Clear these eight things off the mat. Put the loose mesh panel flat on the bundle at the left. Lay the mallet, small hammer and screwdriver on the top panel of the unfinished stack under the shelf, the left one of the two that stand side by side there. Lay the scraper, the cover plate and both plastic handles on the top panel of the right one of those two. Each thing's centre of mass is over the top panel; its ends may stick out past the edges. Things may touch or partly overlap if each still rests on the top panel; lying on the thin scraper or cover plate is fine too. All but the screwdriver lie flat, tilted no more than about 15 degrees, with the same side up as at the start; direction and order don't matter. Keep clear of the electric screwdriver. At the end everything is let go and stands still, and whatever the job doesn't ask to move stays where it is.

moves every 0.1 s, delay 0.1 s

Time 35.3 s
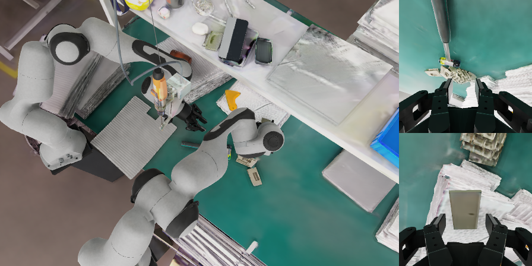C574 R575809346514589544405499532059e476712258 L510814344567566467522525594035e391716389

L518510474503516498500
L511507484502510500500
L510507488502508500500
L507509490503508500500
L510509487502508500500
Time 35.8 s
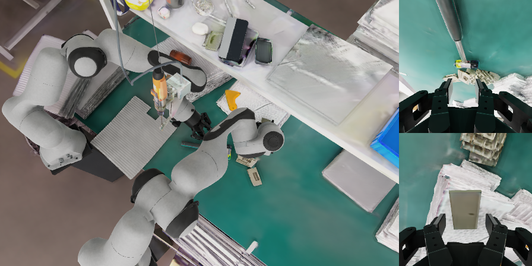C574 R575809346514589544405499532059e476712258 L516817335561567457541519589035e403722382

L508508487502506500500
L505508494501504500500
L503508498501503500500
L502509497501503500500
L503508495
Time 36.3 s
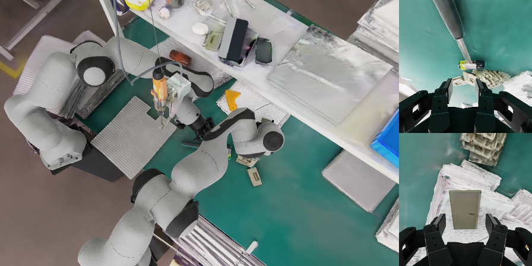C574 R575809346514589544405499532059e476712258 L519820331559567454548517586035e409726377

L503507495501502501500
L503507497501503501500
L502507496
L501505498
L499504500
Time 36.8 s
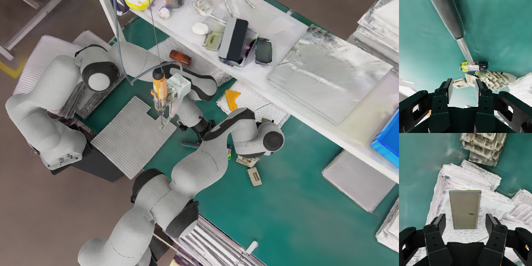C574 R575809346514589544405499532059e476712258 L521822328557567453550517585035e411728375

L499503501
L499502500
L498503499
L498503499
L499502500
hold
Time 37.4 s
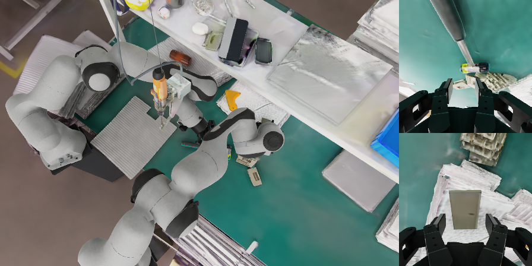C574 R575809346514589544405499532059e476711257 L521823328557568453550517585035e412729375

hold
hold
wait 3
R499487493500499500500 L503511496
R497474486500497500500 L506521493
R496478474501493501500 L508529490
